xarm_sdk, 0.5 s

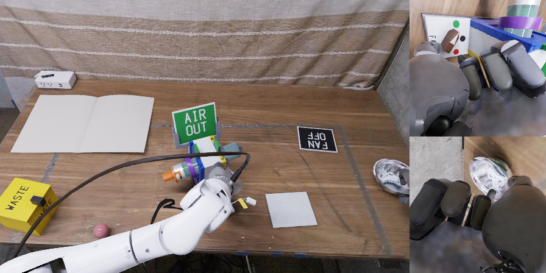R 476 -592 84, 34 -14 -93, -86 35 -37, 29, tips -13 -148 235, -11 -181 235, 4 -138 136, 28 -137 128, 36 -151 114. L 449 -64 76, 8 31 -95, 96 -27 -1, 35, tips -55 147 221, -54 190 223, -24 140 124, -1 144 121, 16 150 113. Camera 27 -1 824, 66 -2 -75, -1 -100 1
right.set_servo_cartesian([475.6, -591.8, 84.4, -158.3, -0.1, -112.5])
right.set_gripper_position(262)
right.move_thumb(-13.5, -148.3, 234.7)
right.move_index(-10.9, -181.3, 234.6)
right.move_middle(3.6, -138.4, 136.0)
right.move_ring(28.4, -136.7, 127.7)
right.move_little(36.3, -150.9, 114.0)
left.set_servo_cartesian([448.9, -64.3, 76.3, -179.7, -18.9, 74.0])
left.set_gripper_position(310)
left.move_thumb(-55.5, 146.7, 221.5)
left.move_index(-54.1, 189.6, 222.8)
left.move_middle(-24.2, 140.3, 124.5)
left.move_ring(-0.6, 143.8, 121.0)
left.move_little(16.0, 150.3, 113.2)

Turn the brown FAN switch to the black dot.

right.set_servo_cartesian([476.5, -592.8, 85.3, -158.1, -0.1, -112.4])
right.set_gripper_position(253)
left.set_servo_cartesian([459.5, -62.6, 54.2, -179.8, -18.8, 74.1])
left.set_gripper_position(303)
left.move_index(-54.1, 189.7, 222.8)
